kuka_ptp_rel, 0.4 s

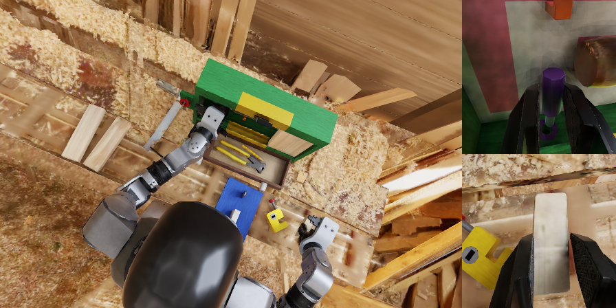R joints 4 -35 -30 -29 37 82 9, 216 -296 70, 55 -2 -83, -6 -100 -2, 27. L joints -26 13 -19 11 -19 8 20, 410 90 115, 99 -6 -16, -6 -100 0, 16. Camera 71 32 857, 28 -3 -96, 46 -87 16

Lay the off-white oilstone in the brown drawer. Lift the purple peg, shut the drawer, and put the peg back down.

R: PTP_REL {A1 -13.08, A2 0.03, A3 5.27, A4 4.50, A5 22.53, A6 6.79, A7 -24.60}
R: GRIP(0.0)
L: PTP_REL {A1 0.04, A2 -0.04, A3 -0.08, A4 -0.22, A5 0.03, A6 0.14, A7 0.15}
L: GRIP(0.0)
